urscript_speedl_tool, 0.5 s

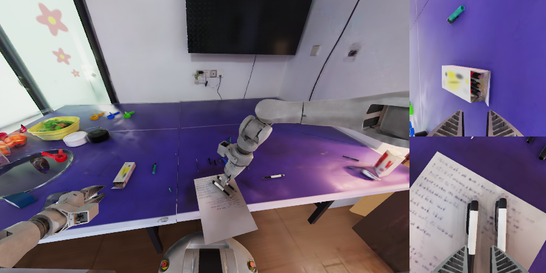R 105 552 445, -17 97 16, 71 1 71, 24. L -451 541 384, -3 53 85, 2 85 -53, 26. Base. Camera 610, 0 55 84, 100 -1 0

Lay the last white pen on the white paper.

speedl(in_tool([-0.075, 0.118, -0.046, 0.10, -0.14, -0.41]), a=5) # right
rq_move(203) # right
speedl(in_tool([0.000, 0.000, 0.000, 0.00, 0.00, 0.00]), a=5) # left
rq_move(195) # left
set_base([0.000, 0.000, 0.000])
